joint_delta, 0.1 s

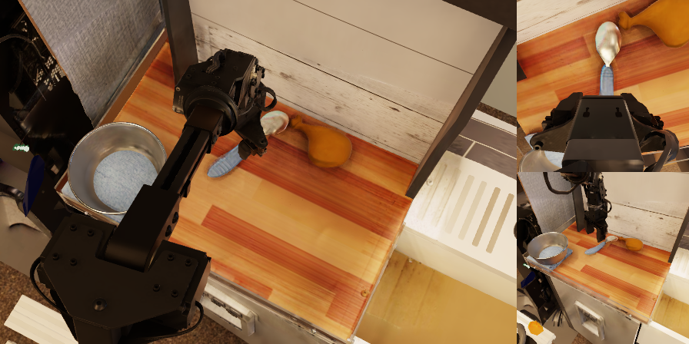R joints 10 21 7 2 60 29, 352 71 62, 2 5 -100, -34 -94 -6, 46. Camera 74 -102 767, 33 17 -93, 45 -89 0

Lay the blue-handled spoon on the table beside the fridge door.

R493519481488503506500
